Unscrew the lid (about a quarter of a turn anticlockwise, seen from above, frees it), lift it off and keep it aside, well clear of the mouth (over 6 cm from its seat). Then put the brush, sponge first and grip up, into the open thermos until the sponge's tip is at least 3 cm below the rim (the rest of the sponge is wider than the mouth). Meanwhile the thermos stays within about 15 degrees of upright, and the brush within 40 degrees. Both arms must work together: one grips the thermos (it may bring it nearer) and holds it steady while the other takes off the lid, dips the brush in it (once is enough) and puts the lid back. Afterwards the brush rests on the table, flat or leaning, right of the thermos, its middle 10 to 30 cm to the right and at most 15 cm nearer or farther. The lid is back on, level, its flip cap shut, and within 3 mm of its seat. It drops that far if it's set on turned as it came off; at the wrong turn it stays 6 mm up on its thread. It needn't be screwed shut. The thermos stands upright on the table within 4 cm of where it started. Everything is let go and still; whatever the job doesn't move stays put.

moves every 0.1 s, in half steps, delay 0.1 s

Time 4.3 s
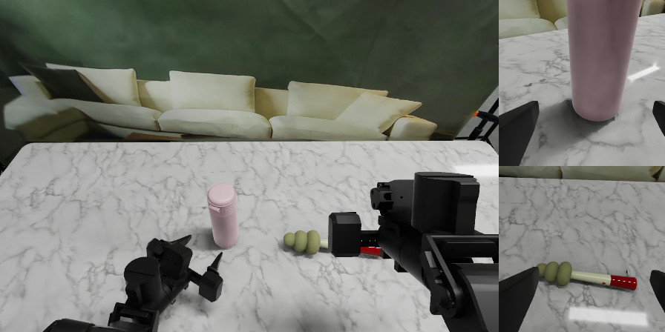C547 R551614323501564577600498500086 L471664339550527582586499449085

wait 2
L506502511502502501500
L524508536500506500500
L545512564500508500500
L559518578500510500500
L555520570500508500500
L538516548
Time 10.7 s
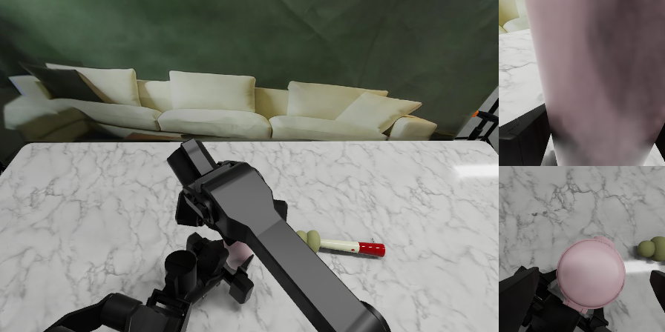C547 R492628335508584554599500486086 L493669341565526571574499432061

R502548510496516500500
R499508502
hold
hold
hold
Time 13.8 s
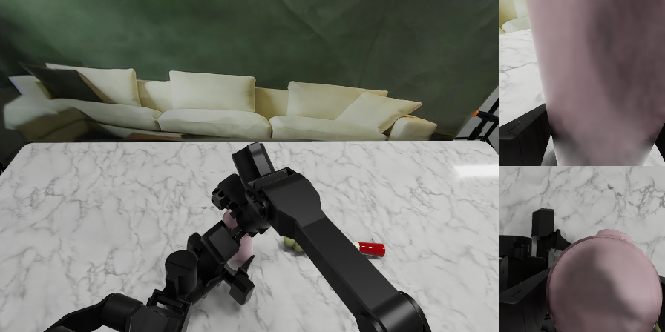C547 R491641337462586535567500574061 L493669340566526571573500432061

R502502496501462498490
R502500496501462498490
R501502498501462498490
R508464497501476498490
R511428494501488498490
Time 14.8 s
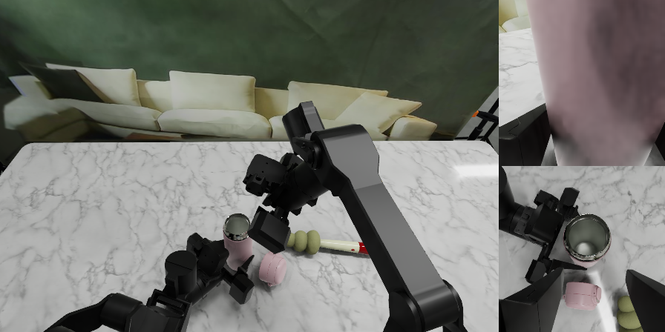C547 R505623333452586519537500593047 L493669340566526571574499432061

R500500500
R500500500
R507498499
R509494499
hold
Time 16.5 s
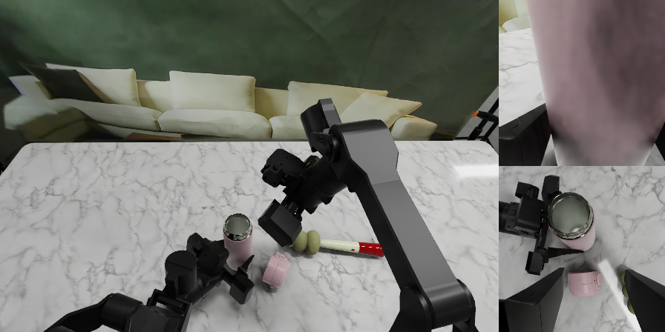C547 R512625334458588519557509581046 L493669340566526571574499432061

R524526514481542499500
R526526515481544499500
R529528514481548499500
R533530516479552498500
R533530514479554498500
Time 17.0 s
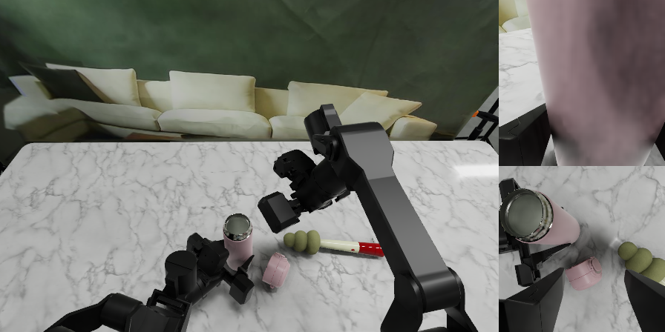C547 R519631337467593519583519552046 L493669340566526571574499432061

R533532514481556499500
R535530515481558499500
R538534513482560497500
R538532512482560497500
R537532509483562495500
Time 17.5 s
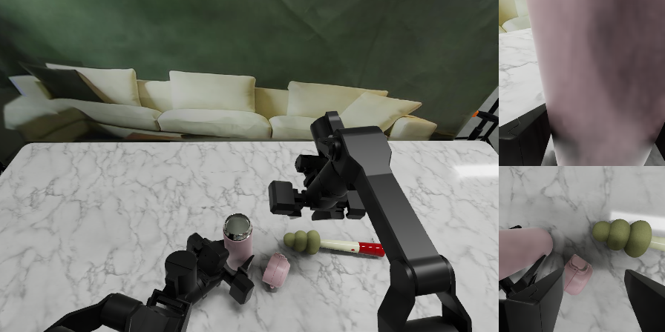C547 R527639339480596517598520502046 L493669340566526571574499432061

R538532512484562496500
R539532510486564497500
R540532508489564495500
R540532508490562494500
R540530508490560494500
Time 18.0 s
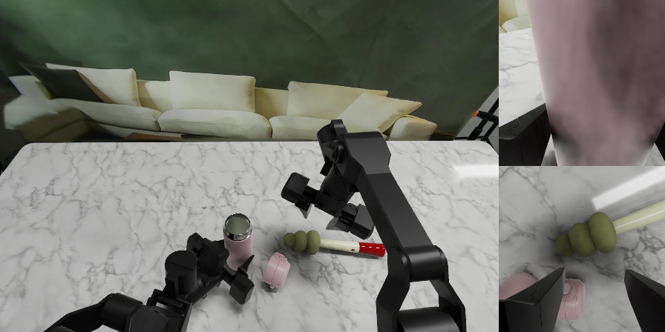C547 R536647341493599512585513448046 L493669340566526571574499432061

R539528505492560494500
R538528503494558493500
R536528502494556493500
R533526503494554493500
R533524503497552492500
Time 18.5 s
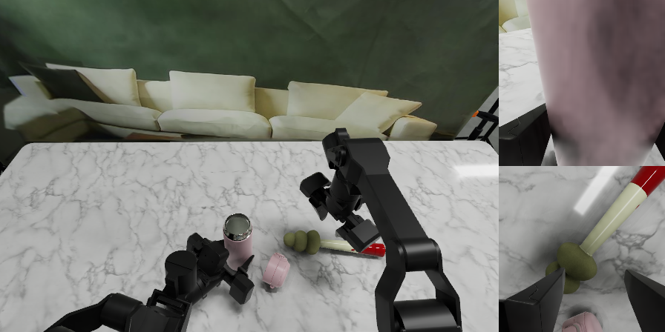C547 R545654341505600506550503413046 L493669340566526571574499432061

R532522500497548492500
R530520500499546493500
R528518501500542494500
R523516501500538494500
R523516501500534494500
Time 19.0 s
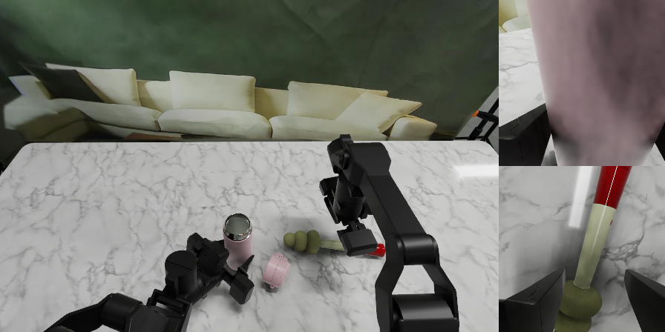C547 R552659342514599501512499401046 L493669340566526571574499432061

R520514499500528494500
R516512498500524496500
R513510499500520496500
R511506500499514497500
R506502500501508498500
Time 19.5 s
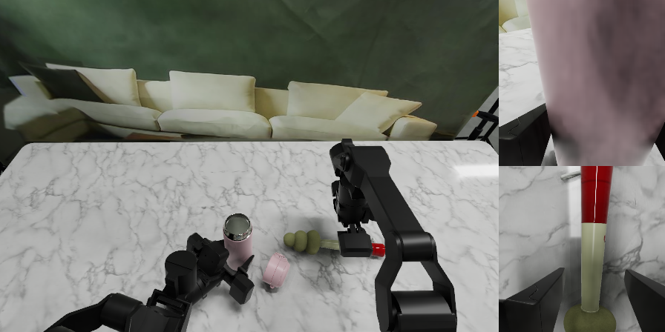C547 R556662342519598498490499400046 L493669340566526571574499432061

hold
hold
hold
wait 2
R502522501501500509500
R501568503502498527500
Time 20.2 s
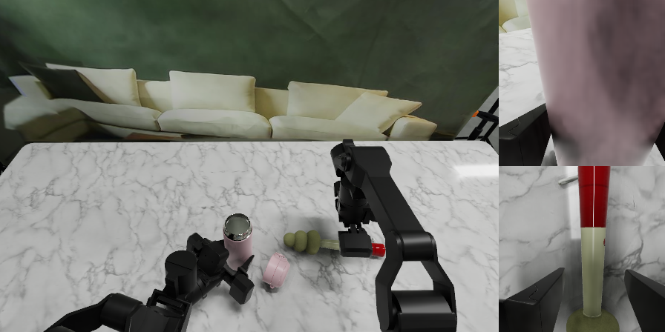C547 R557663342519598497488500401046 L493669340566526571574499432061

R500604500504500543500
R500590496504500536500
R499542497504500517500
R500508500
hold
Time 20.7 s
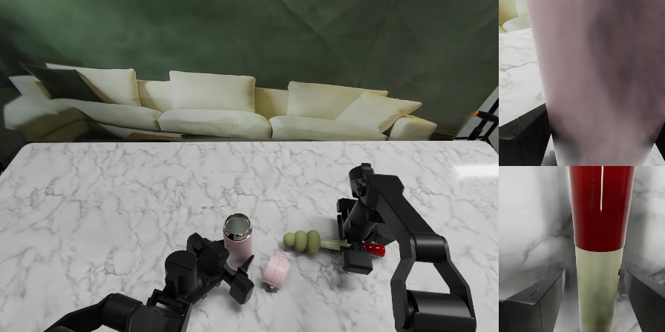C547 R556679341495600500487500401046 L493669340566526571574499432061

hold
hold
R500500500500500500460
R500500500500500500460
R500500500500500500469
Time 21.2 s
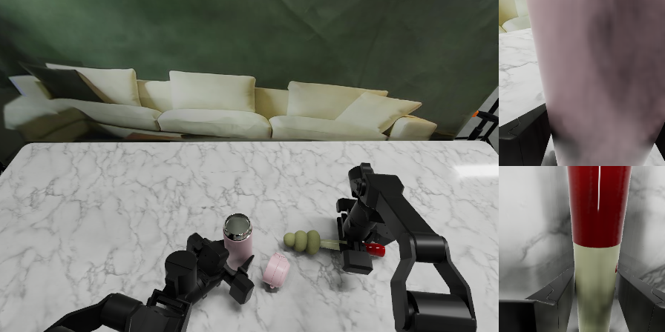C547 R556679341496600500487500401022 L493669340566526571574499432061

R500500500500500500487
R500500500500500500487
R500500500500500500487
R499464497
R499430497
R497406497500492496490
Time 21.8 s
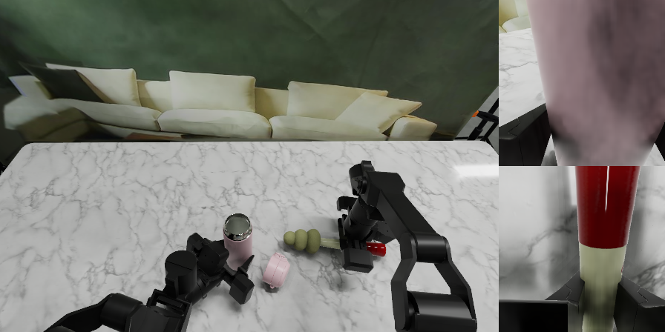C547 R556675341496600500487500401013 L493669340566526571574499432061

R493406497501484492490
R490430498501472487490
R488452497500466485490
R488468497499464482490
R486474498501466481490
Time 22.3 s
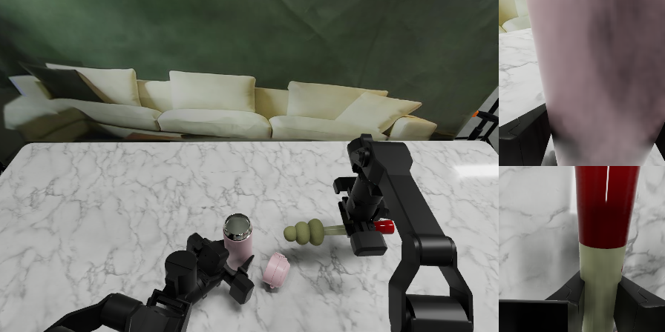C547 R555657340504600500508500400013 L493669340566526571574499432061

R487476499503466482490
R487476499505466483490
R486478498505464483490
R487478499507464483490
R486478498507464483490
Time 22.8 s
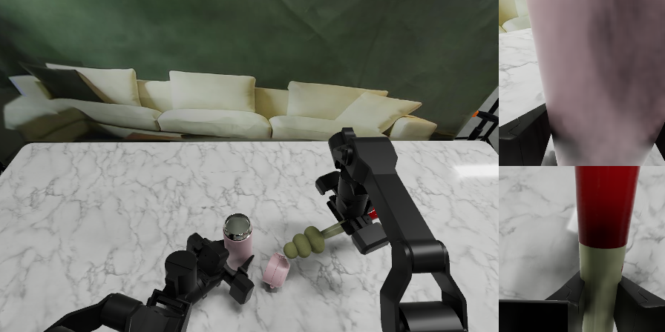C547 R552651340518598507538500408013 L493669340566526571574499432061

R487478499509466484490
R487476501509466484490
R487476501511464485490
R487476501512464486490
R487478499512464486490
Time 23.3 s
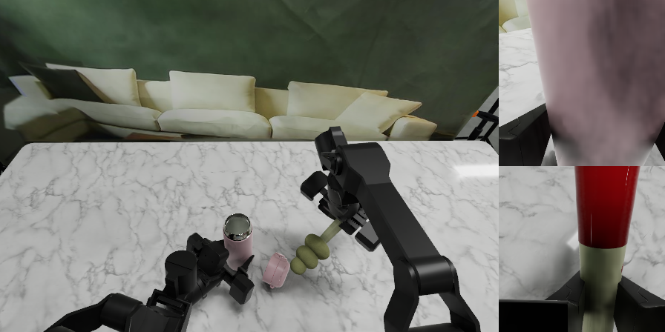C547 R549646340525595519562500422013 L493669340566526571574499432061

R486476498512464486490
R486476498514466488490
R483476499515466489490
R483476499515466489490
R481474499515466489490
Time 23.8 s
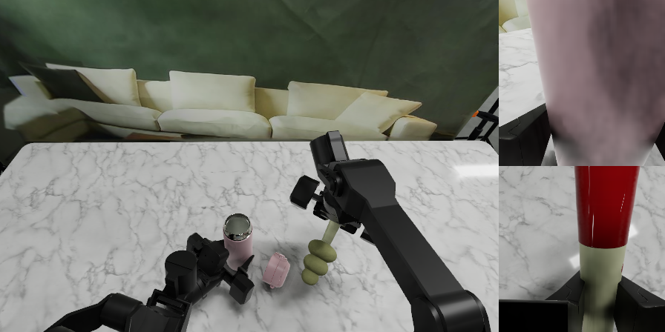C547 R546640340525588540585500448013 L493669340566526571574499432061

R478474500517466490490
R478472500519466491490
R478472500520466493490
R474470500520466493490
R472470499520466493490
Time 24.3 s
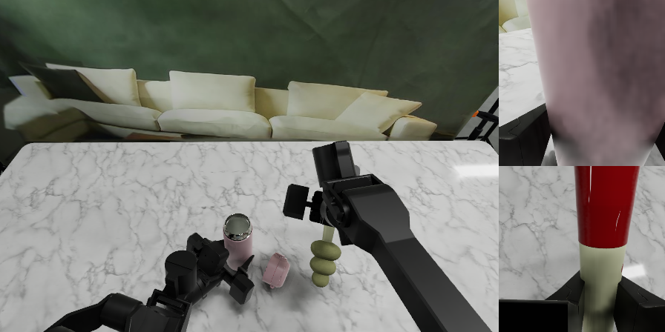C547 R541633341515579560597500475013 L493669340566526571574499432061

R468468498521466496490
R468470498523468497490
R464466498524470499490
R462464497526470500490
R457460495528470501490
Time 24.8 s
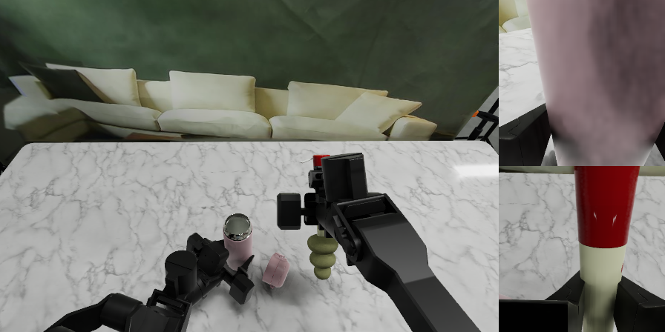C547 R533625341498565576600499503013 L493669340566526571574499432061

R452458495530470501490
R443454496531474504490
R440452494532478507490
R431448493533480509490
R430446493533482509490
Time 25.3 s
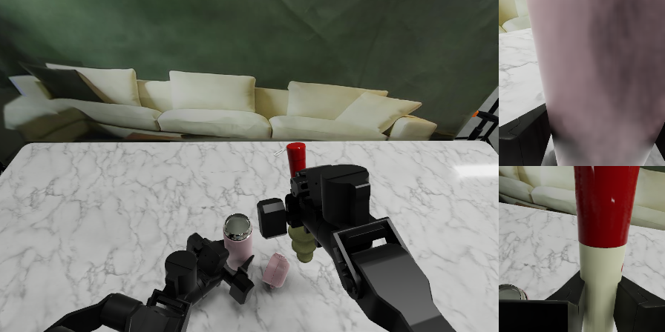C547 R519614341477543587597499526013 L493669340566526571574499432061

R427446494532482511490
R427446494534482512490
R428444492533482514490
R428444492533482516490
R434452492529484514490
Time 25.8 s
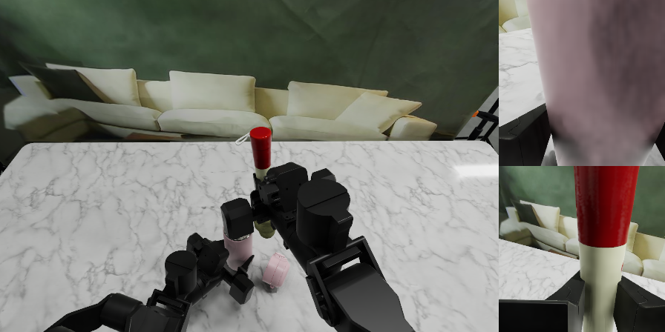C547 R500600341460513591591499541013 L493669340566526571574499432061

R442456493525486513490
R467476497514492508490
R489492500
hold
hold
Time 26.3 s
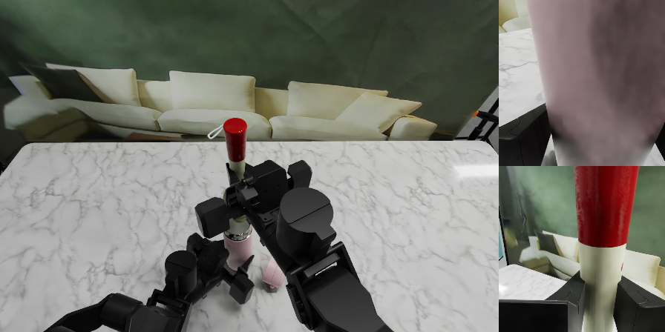C547 R490594340452497588588500548013 L493669340566526571574499432061

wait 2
R499512502
R497522501
R499530502
R499530502
R499526502
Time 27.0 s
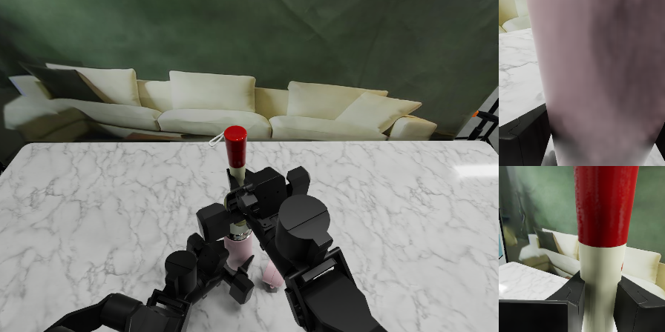C547 R490598340452497588588500548013 L493669340566526571574499432061

R499522502
R499518502
R499518502
R499514502
R500514500
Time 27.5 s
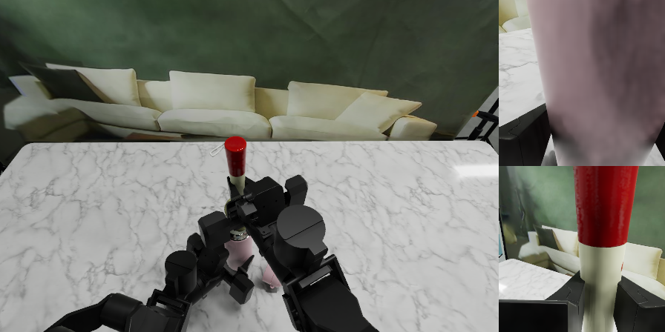C547 R490603341452497588588500548013 L493669340566526571574499432061

R500514500
R500512500
R500512500
R500510500
R499510502
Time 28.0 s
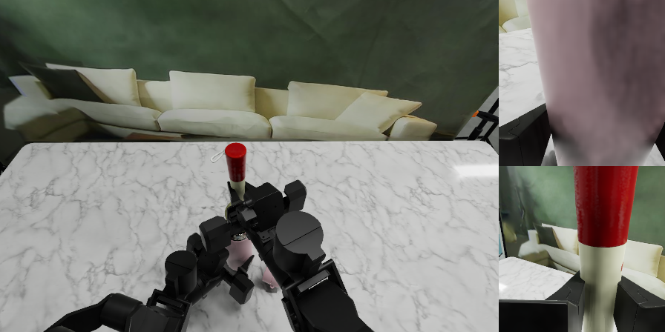C547 R490606341452497588588500548013 L493669340566526571574499432061

R499510502
R500512500
R500512500
R499510502
R501512503
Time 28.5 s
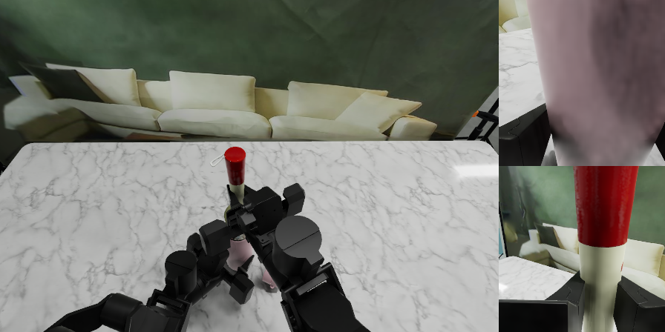C547 R490608341452497588588500548013 L493669340566526571574499432061

R502512501
R500512500
R500510500
R502508501
R502504501
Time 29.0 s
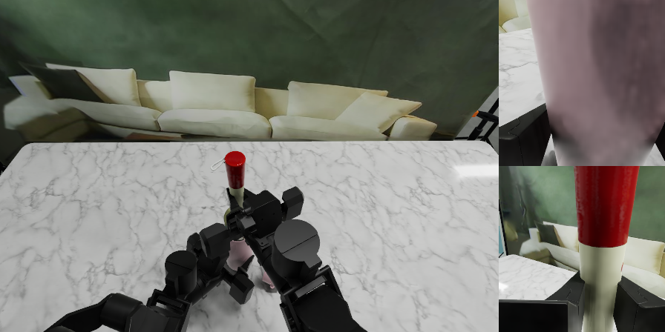C547 R490611341452497587588500548013 L493669340566526571574499432061

hold
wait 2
R500472500
R501442498
R507418499499502497490
R515412500
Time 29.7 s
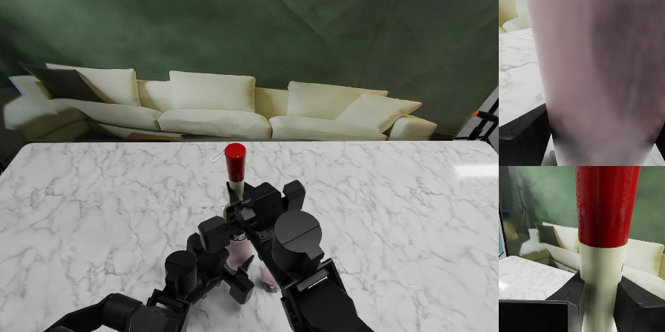C547 R490604341452498588588500548013 L493669340566526571574499432061

R548422505488512493490
R580432511476520490490
R594434513470522488490
R594436513472522489490
R584442511473520491490
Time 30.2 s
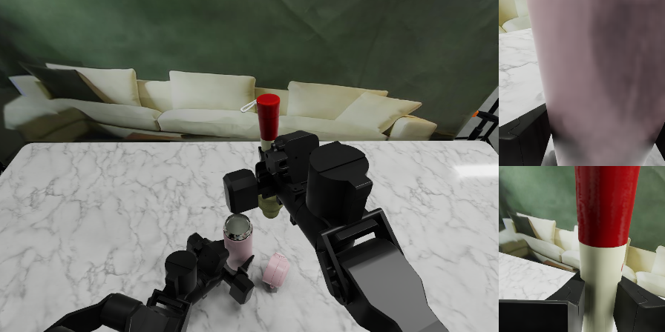C547 R507586343465516592594499535013 L493669340566526571574499432061

R575450512475516492490
R541472506486508497490
R511490500
R496500500
hold
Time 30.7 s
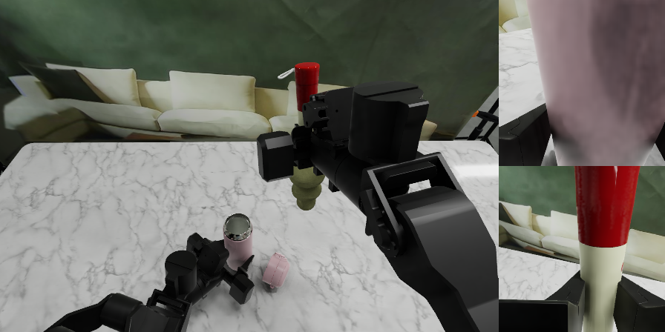C547 R519578345474529592596500527013 L493669340566526571574499432061

hold
R500500500
R502508505496502505490
R504520512490506509490
R506530518486508514490
R508540523482510518490
R513548527476514522490
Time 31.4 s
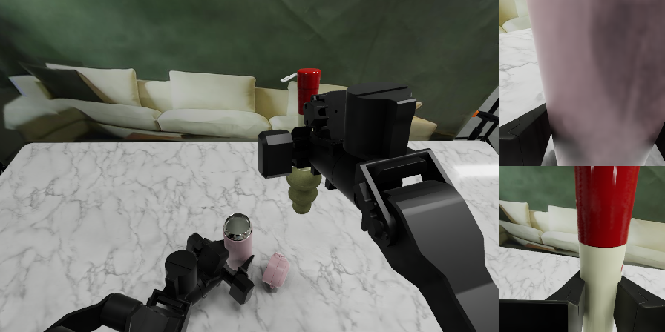C547 R520583347476534591597508522013 L493669340566526571574499432061

R514556529471518527490
R516566530471520529490
R519574532467524532490
R522580531465528533490
R527584529463532537490
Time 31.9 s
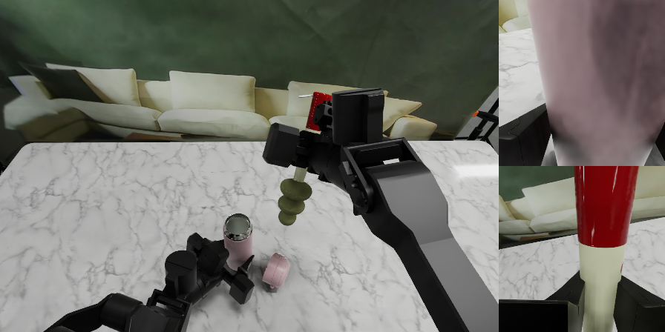C547 R524600354483552583594534498013 L493669340566526571574499432061

R528590527463536537490
R531592524461540536490
R533596520461544536490
R535596515461548536490
R537596511461550536490
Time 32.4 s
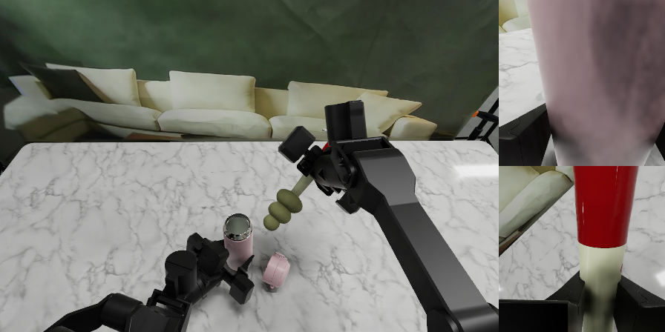C547 R531623358491574567571552453013 L493669340566526571574499432061

R537596505460552533490
R537594500462554530490
R536592496463554528490
R535590493466554525490
R538584487467556523490
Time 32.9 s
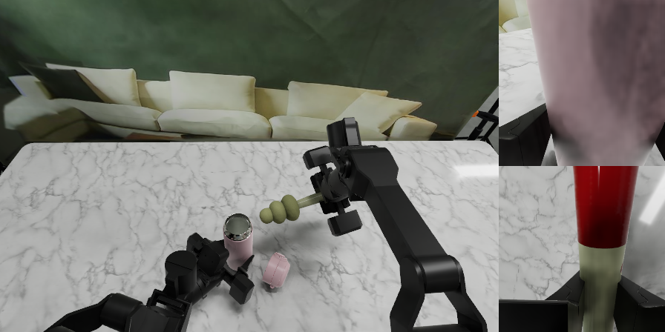C547 R540647358496591542525541413013 L493669340566526571574499432061

R534578486468554519490
R530574484469552517490
R529568482472548515490
R525560480474544511490
R523552481477542508490
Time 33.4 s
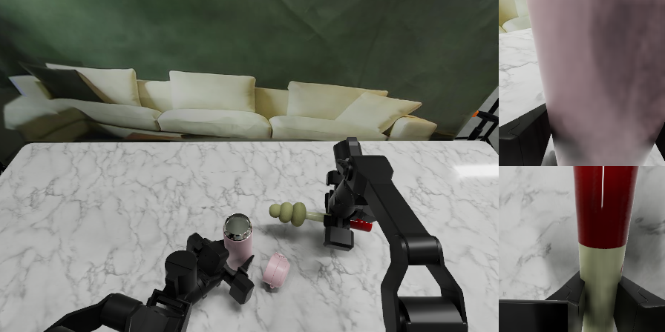C547 R548666353497598518478517404013 L493669340566526571574499432061

R520546482480538507490
R517538485484530507490
R512530488487524505490
R508520492490518502490
R504510495494510500490
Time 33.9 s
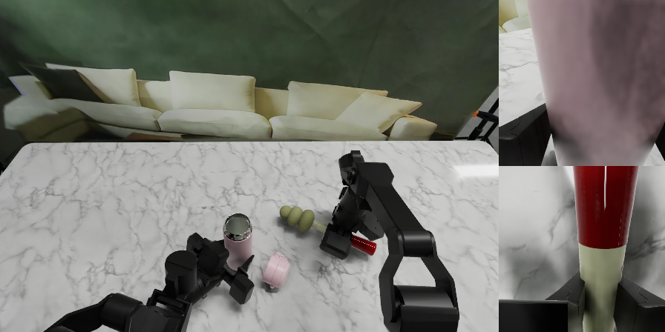C547 R552675349496600504452501412013 L493669340566526571574499432061

hold
hold
hold
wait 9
R500510500
R500518500
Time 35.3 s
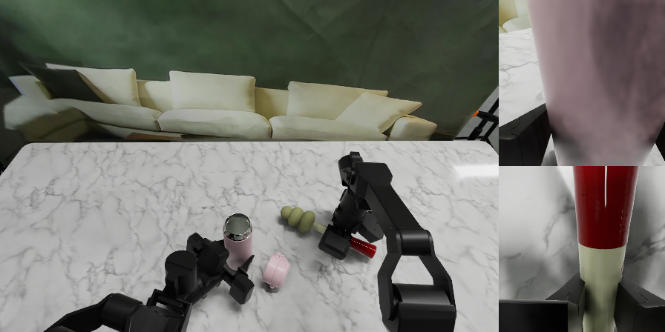C547 R552676349496600502449500414013 L493669340566526571574499432061

R500516500
R500510500
R500506500500500500533
R500504500499500502533
R501502498500500500529
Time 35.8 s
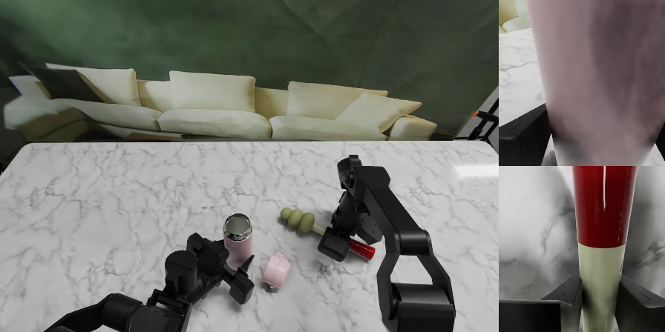C547 R552679349496600502449500414028 L493669340566526571574499432061

R498500499500500500507
hold
hold
hold
hold
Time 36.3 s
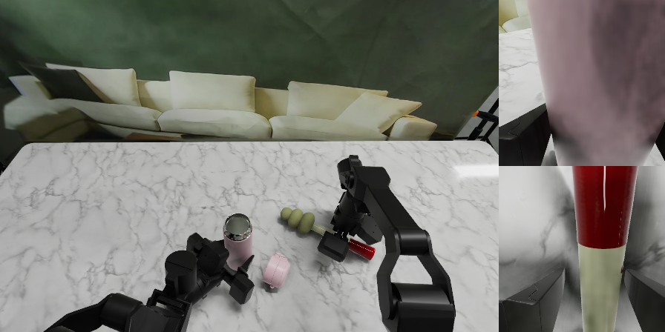C547 R552679349496600502449500414046 L493669340566526571574499432061

R500466496
R500432496
R473414476498498510509
R448418459499498519509
R430426445496498524515
R427430442496498526509
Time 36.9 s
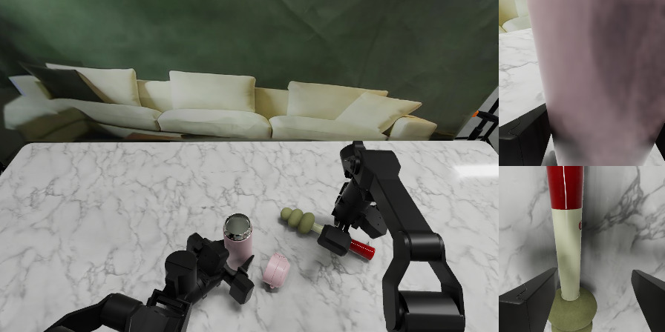C547 R545662343488599501450494413058 L493669340566526571574499432061

R428432440495498528516
R428432440493498527509
R434438445495498524513
R440444451496500520506
R468470474497500512505
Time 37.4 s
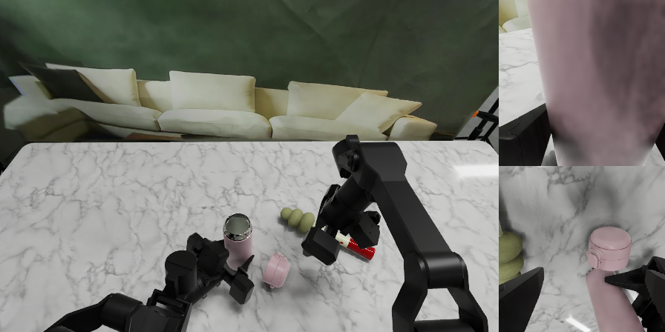C547 R528645330467594496454480414081 L493669340566526571574499432061

R489490491
hold
hold
hold
R492514503
R475550509497500501500
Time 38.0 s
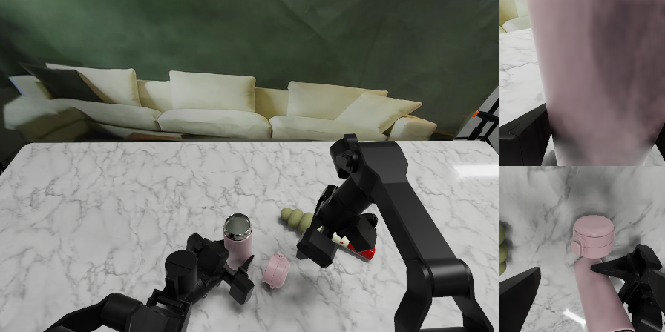C547 R525643327463593495454478414084 L493669340566526571574499432061

R452596512495498502500
R437628506493498501500
R434634492493498501500
R444614483
R466574484497498501500
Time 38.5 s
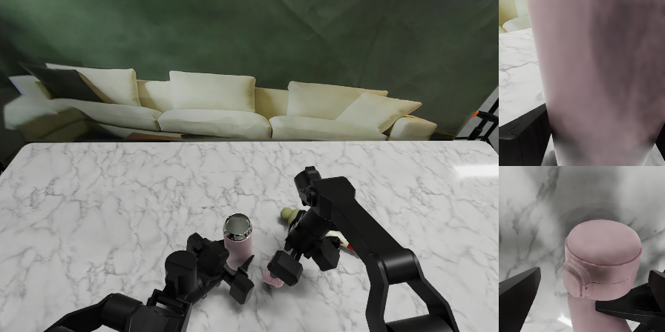C547 R512669327463592491456474414084 L493669340566526571574499432061

R488530493
R498506499
hold
hold
hold
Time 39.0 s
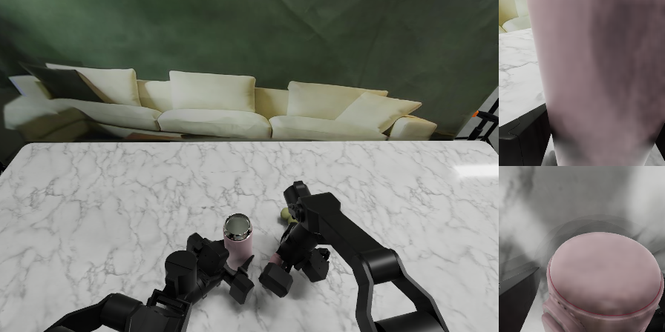C547 R509675325463592489456473414084 L493669340566526571574499432061

R499500497500500500490
R497498497500500500490
R499498497500500500470
R499498497500500500474
R498500499500500500483
R500500500500500500486
